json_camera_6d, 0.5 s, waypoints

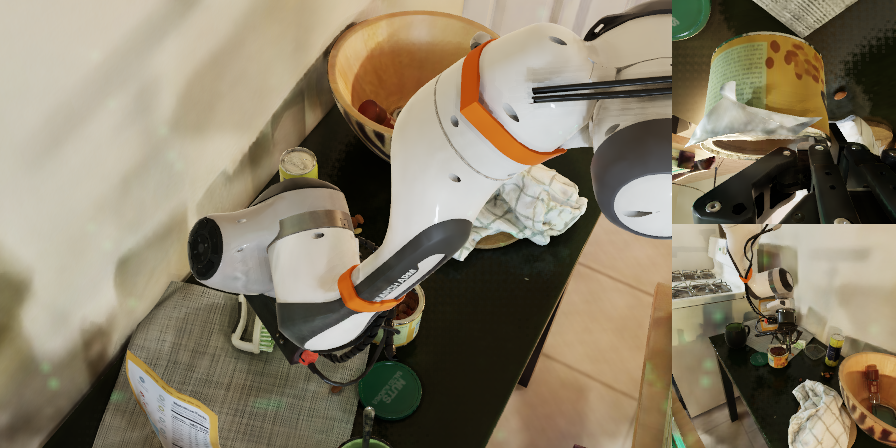R 61 75 1170, 59 15 79, -52 -68 51, 8. Camera 1049, 0 -62 -78
{"arm": {"position": [0.061, 0.075, 1.170], "rotation": [-0.615, 0.717, 0.328, -0.521, -0.681, 0.514], "gripper": 0.008}}

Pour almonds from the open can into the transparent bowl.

{"arm": {"position": [-0.009, 0.019, 1.164], "rotation": [-0.661, 0.750, 0.015, -0.722, -0.642, 0.256], "gripper": 0.000}}
